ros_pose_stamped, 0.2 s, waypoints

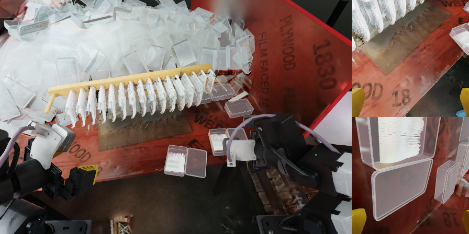R 235 -220 50, 73 8 -68, 67 11 73, 94. L 142 221 131, 67 -47 -58, -58 -82 0, 93. Camera -90 6 554, 64 -2 -77, -3 -100 1
right_pose: {position: {x: 0.2348, y: -0.2202, z: 0.0496}, orientation: {x: 0.599, y: 0.694, z: 0.292, w: 0.272}}
right_gripper: {position: 0.0939}
left_pose: {position: {x: 0.1420, y: 0.2206, z: 0.1311}, orientation: {x: 0.846, y: -0.269, z: 0.438, w: 0.139}}
left_gripper: {position: 0.0933}

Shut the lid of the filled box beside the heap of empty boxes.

right_pose: {position: {x: 0.2378, y: -0.2228, z: 0.0426}, orientation: {x: 0.607, y: 0.689, z: 0.287, w: 0.273}}
right_gripper: {position: 0.0936}
left_pose: {position: {x: 0.1421, y: 0.2207, z: 0.1312}, orientation: {x: 0.846, y: -0.269, z: 0.438, w: 0.139}}
left_gripper: {position: 0.0937}
